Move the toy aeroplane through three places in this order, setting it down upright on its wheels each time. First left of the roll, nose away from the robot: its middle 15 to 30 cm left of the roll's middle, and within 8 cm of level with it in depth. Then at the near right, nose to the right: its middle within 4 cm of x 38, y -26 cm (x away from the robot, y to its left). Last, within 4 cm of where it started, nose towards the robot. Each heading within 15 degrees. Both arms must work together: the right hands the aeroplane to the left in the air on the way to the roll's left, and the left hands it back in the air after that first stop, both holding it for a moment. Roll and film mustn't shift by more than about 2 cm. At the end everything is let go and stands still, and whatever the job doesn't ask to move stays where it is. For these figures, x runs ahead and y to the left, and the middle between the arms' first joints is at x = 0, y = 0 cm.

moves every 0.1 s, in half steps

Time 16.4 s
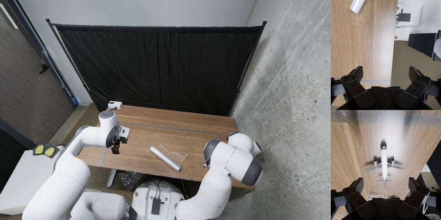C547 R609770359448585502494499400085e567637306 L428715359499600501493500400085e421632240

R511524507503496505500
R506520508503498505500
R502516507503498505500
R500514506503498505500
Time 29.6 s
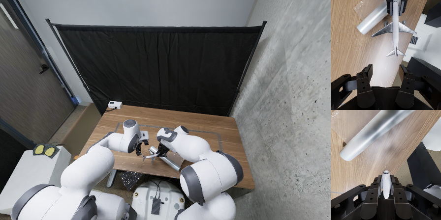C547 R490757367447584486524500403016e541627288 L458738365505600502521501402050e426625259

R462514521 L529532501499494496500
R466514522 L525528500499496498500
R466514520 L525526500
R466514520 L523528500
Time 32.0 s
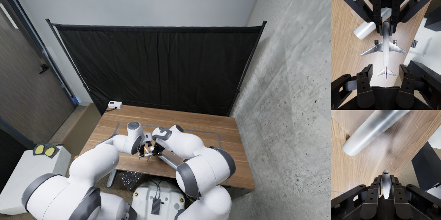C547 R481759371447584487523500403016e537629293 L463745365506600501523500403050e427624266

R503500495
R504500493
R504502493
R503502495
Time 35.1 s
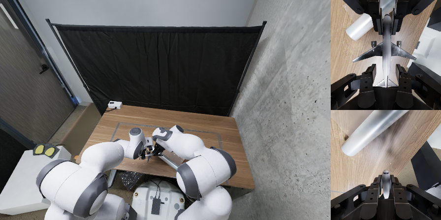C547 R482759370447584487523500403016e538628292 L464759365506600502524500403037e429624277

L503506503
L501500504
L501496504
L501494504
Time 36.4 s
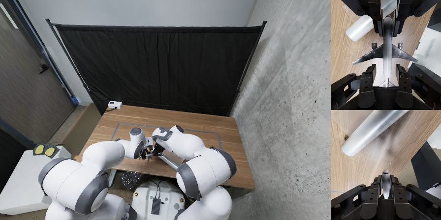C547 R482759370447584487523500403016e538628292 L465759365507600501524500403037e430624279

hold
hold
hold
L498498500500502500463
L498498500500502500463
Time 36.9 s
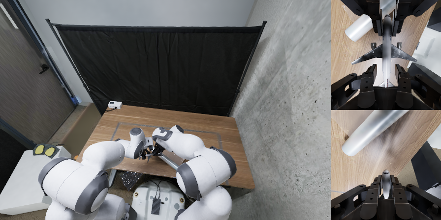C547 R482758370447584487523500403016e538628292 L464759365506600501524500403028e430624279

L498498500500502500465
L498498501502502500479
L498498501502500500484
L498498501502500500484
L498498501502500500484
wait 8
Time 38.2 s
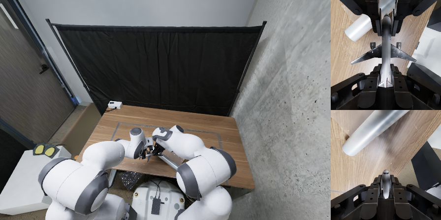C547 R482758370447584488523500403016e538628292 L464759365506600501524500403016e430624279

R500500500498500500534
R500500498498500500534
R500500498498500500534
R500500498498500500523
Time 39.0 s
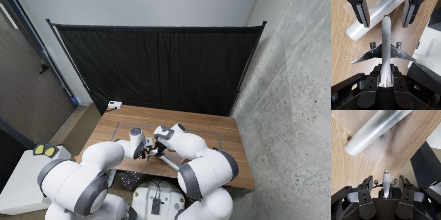C547 R484755372446583487524500403050e539628291 L464759365506600502524501403016e430624278

R546422507 L461514509498488500490
R535438501 L450520512500472498490
R523456498 L447526515500460498490
R514476493 L457530514500450498490
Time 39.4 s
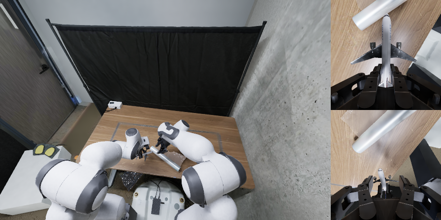C547 R489747373445583487524501403050e542626286 L457761367506600504537501407016e429624278

R509490490 L468532513499446498490
R507496489 L476536515499444498490
R506496491 L480538516497444497490
R504494493 L482542516497444497490
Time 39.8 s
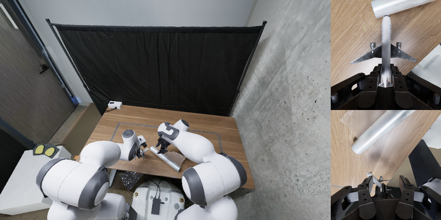C547 R489747373447583487523499403050e542626286 L452763368506600506559502419016e429624280

R503494495 L483544516497446497490
R501496494 L485544517499446498490
R501498494 L488546516499444498490
L488546514499444498490
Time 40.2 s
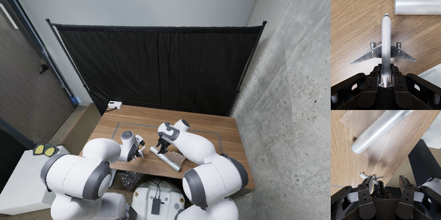C547 R490746372447584487523499403050e543626284 L448768370504600509581502442016e429624286

L488548514497444497490
L488550514497444495490
L490552514497444495490
R499502504 L490558514497444495490
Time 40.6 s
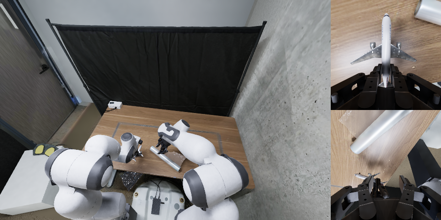C547 R490746372447584487523499403050e543626284 L445772371502599510594502467016e428625292

R499502504 L490562514497444495490
R499502504 L495552513497460495490
R499502504 L497550514497472495490
R499502504 L498546516497482497490
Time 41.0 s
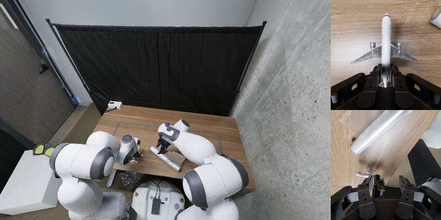C547 R490746372447584487523499403050e543626284 L443778371501599511599501486016e427627299

R499502504 L500544516499486498490
R499502504 L502542517499490498490
R499502504 L506538516497492497490
R499502504 L509538515496496499490
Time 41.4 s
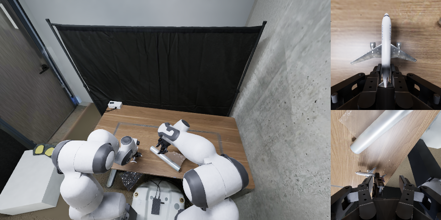C547 R490746372447584487523499403050e543626284 L442781371501599511600500491016e426628303

R499502504 L508536517
R499502504 L508536517
R499502504 L508534517
R499502504 L507530514
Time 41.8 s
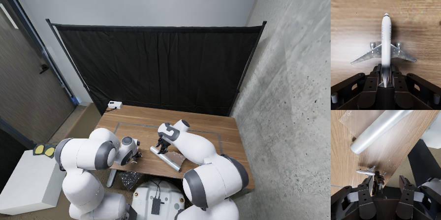C547 R490746372447584487523499403050e543626284 L442784371501599511600500491016e426630307

L507524514
L505520514
L505518514
L505516514
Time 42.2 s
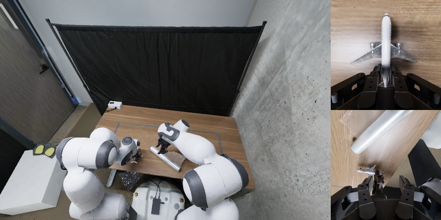C547 R490746372447584487523500403050e543626284 L442785372501599510600500491016e426630308

L505516512
L506514510
L503510505
L501504502
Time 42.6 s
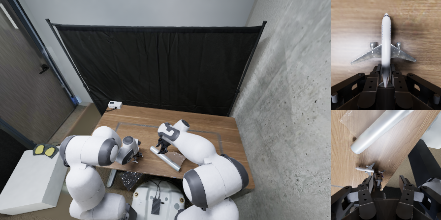C547 R490746372447584487523500403050e543626284 L443787373501600510600500492016e427632311

hold
L497496497
L497496497
L499496498
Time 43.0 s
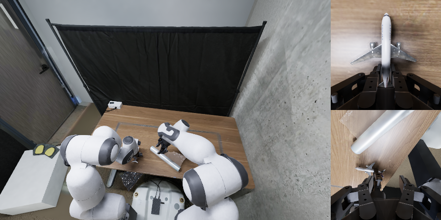C547 R490746372447584487523499403050e543626284 L443787374501600510600500492016e427632312

L499496496
L499496496
L499496496
L499496496
L499496496
L499496496
L499496496
L499496496
L499496496
L499496498
L498496500
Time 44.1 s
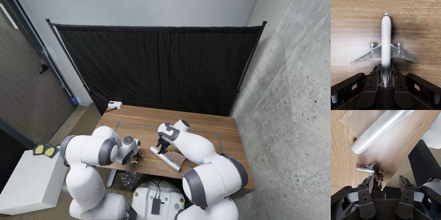C547 R490746372447584487523499403050e543626285 L443787373501600509600500492016e427632311

L500496502
hold
hold
hold
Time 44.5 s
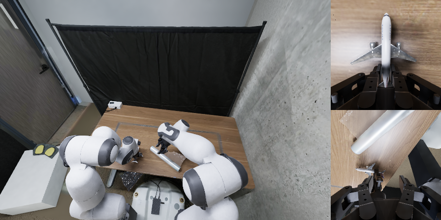C547 R490746372447584487523499403050e543626285 L443787373501599510600500492016e427631311

hold
hold
L500500500500498500534
L500500500500498500534
L500500500500500500534
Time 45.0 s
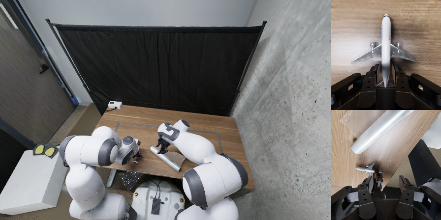C547 R490746372447584487523499403050e543626285 L443787373501599510600500492031e427631311

L500500500500500500524
L499476498498500500513
L500454494496500501500
L498434491494500500500
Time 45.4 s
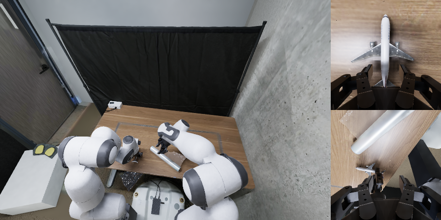C547 R490746372447584487523499403050e543626285 L444784373501600509600500493050e427630308

L494424492494502500500
L492440492
L492464490
L497486489
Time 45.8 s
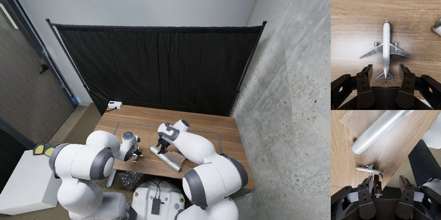C547 R490746372447584487523499403050e543626285 L443775373499600508600501493050e427627298

L499502489
L500508494
L501506496
L500506498
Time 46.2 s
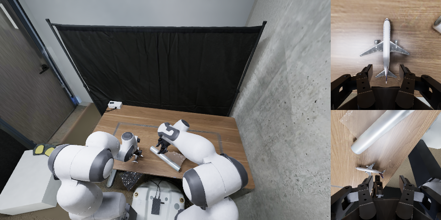C547 R490746372447584487523499403050e543626285 L443775372500600507600501493050e427626297

L500504500
L502504500
L501504502
L501504502
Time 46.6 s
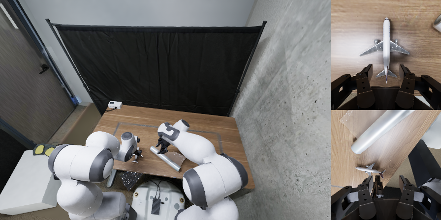C547 R490746372447584487523499403050e543626285 L443776372501600507600500492050e427626297

L501504502
L501504502
L501504502
L501502502
L501500504
L501500504
L500498506
L501498504
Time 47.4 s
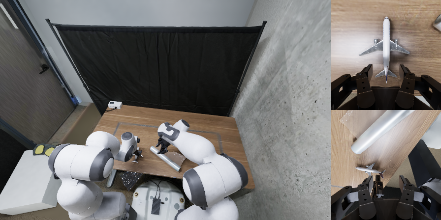C547 R490746372447584487523499403050e543626285 L443776372501600506600500492050e427626297

L501500504
hold
hold
hold
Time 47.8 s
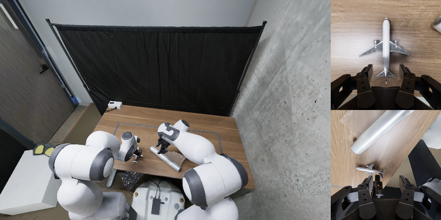C547 R490746372447584487523499403050e543626285 L443776372501600506600500492050e427627298

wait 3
L499516504
L500530506
L500542508
L500546508
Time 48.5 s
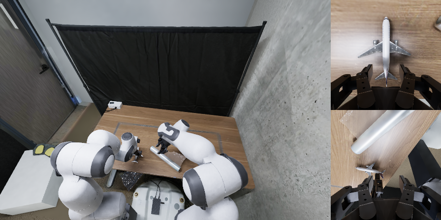C547 R490746372447584487523499403050e543626285 L443779372501600506600499491050e427628301

L502536507
L505528505501498502487
L507522506501498502487
L507518504503498503488
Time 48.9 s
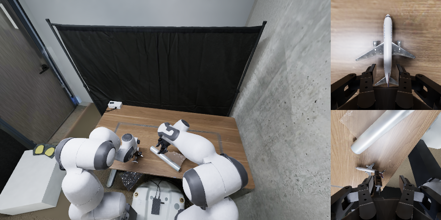C547 R490746372447584487523499403050e543626285 L442784373501600505600499492037e426630307

L507518504
L508518502
L508520502
L508514502
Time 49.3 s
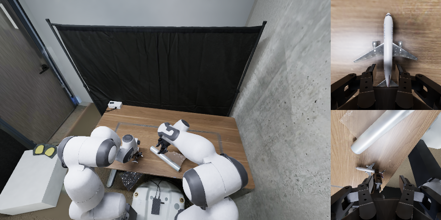C547 R490746372447584487523499403050e543626285 L442786373501600506600500492037e426631310

L510508502
L510504502
L508500502
L508498502
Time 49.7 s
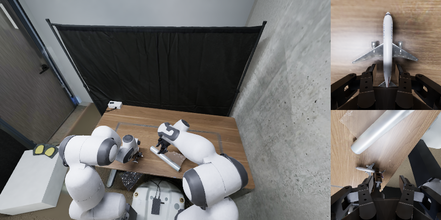C547 R490746372447584487523499403050e543626285 L442787373501600506600500492037e426632311

L508498502
L506498500
L504498499
hold
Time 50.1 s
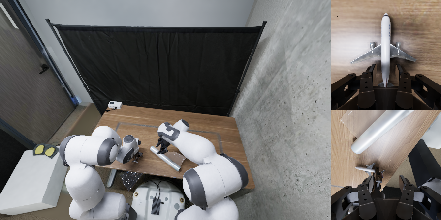C547 R490746372447584487523499403050e543626284 L443787373500600507600500492037e426632311

hold
hold
hold
hold
hold
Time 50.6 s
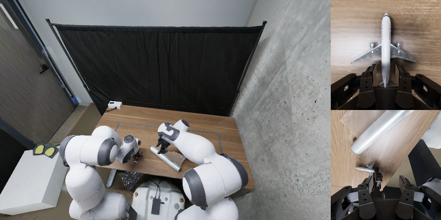C547 R490746372447584487523499403050e543626284 L443787373500600507600500492037e426632311

L500500500500500500463
L500500500500500500463
L500500500500500500465
L500500500500500500479
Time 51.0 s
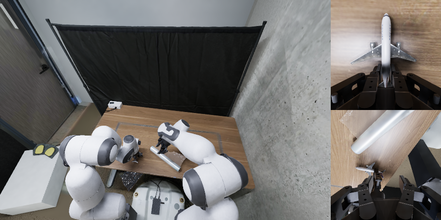C547 R490746372447584487523499403050e543626284 L443787373500600507600500492015e426632311

L500500500500500500484
L500500500500500500484
L502476499500504500484
L505450497500510500490
L507434496500526500490
L506422493498540500490
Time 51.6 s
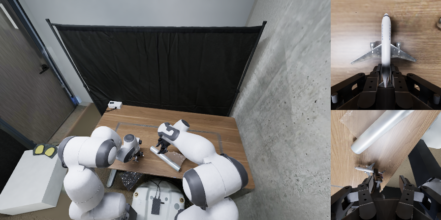C547 R490746372447584487523499403050e543626284 L445784374502600507599499486015e426630308

L503422488500550502490
L503430480500554502490
L506440475500556502490
L511448472498558501490
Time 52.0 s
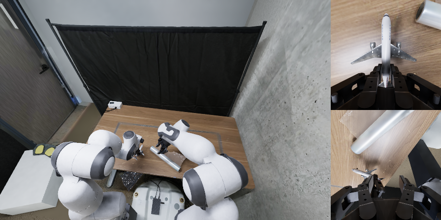C547 R490746372447584487523499403050e543626284 L447775375502600507592501460015e428627298

L516452471498558500490
L521454472498558500490
L526456471498558500490
L530458470498558500490
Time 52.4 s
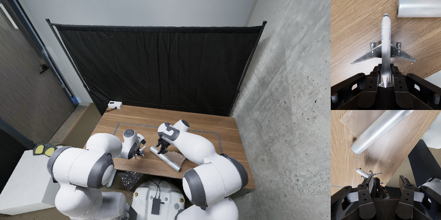C547 R490746372447584487523499403050e543626284 L449770373503600506576502435015e429625292

L534460469497558497490
L536460470497558497490
L538462470497558497490
L540462473497558497490
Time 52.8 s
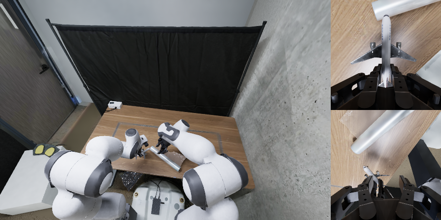C547 R490746372447584487523499403050e543626284 L454766371504600505555502416015e430625287

L542462473497554495490
L539464475497548495490
L537468476497540495490
L530474481497530495490
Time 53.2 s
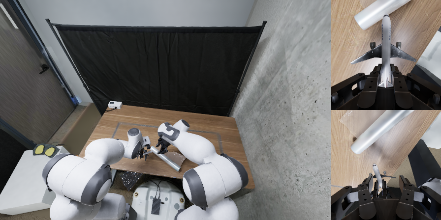C547 R490746372447584487523499403050e543626284 L458763369504600504534502406015e430624283

L525476482498520493490
L525478484496514493490
L525480484496512493490
L525478482495512495490
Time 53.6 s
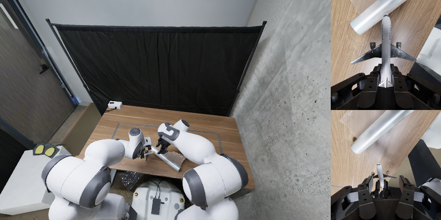C547 R490746372447584487523499403050e543626284 L460762368504600503529502404015e431624282

L527478482495512495490
L523480483497510495490
L518482484498508493490
L514484485498506493490
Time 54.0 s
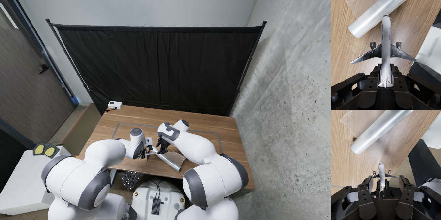C547 R490746372447584487523499403050e543626284 L462761367504600503525502403015e431624281

L512484486497504495490
L510486486497504495490
L510486486495504495490
L509486488497504495490
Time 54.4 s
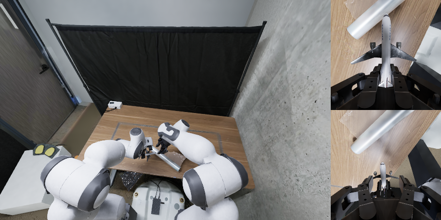C547 R490746372447584487523499403050e543626284 L463761367505600502524501403015e431624280

L508490492
L505494495
L503500497
L500504498
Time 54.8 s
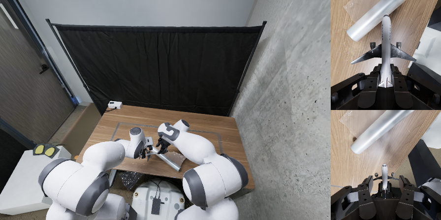C547 R490746372447584487523499403050e543626284 L464759366506600502523500403015e431624278

L499506498
L498506500
L498506500
L498504500
L498504501
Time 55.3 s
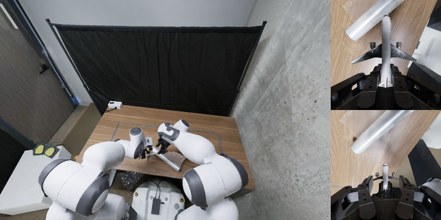C547 R490746372447584487523499403050e543626284 L464759365506600502523500403016e431624278

hold
hold
hold
hold
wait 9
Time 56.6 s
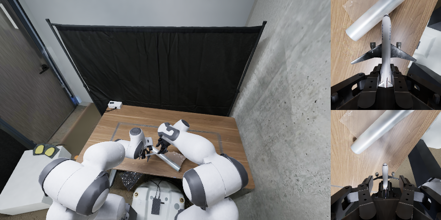C547 R490746372447584487523499403050e543626284 L464759366506600502523500403016e431624278

hold
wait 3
R488518499
R476534498
R476536498
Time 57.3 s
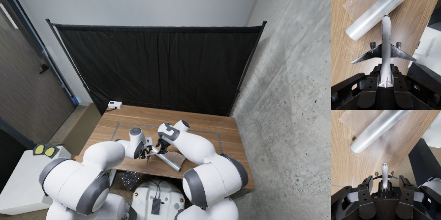C547 R489747372446583487523500403050e543626285 L464760366506600502523500403016e431624278

R471546501500500498493
R468552502500500498493
R467554506500500498494
R469554507
